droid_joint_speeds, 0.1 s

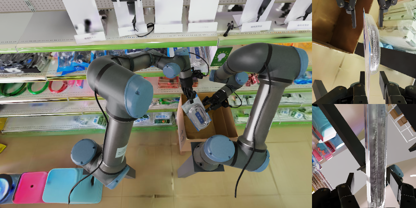R joints -104 -137 -106 -102 130 43, 311 -341 -32, -56 81 -18, -73 -38 56, 55. L joints -124 -123 -92 -74 61 34, 327 -239 62, -50 -24 -83, -75 -36 55, 23. Camera -154 -33 953, 46 1 -89, -2 -100 -2

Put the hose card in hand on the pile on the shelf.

[-0.07, -0.04, 0.15, -0.13, -0.07, -0.02, 0.37, 0.00, 0.00, 0.00, 0.00, 0.00, 0.00, 1.00]
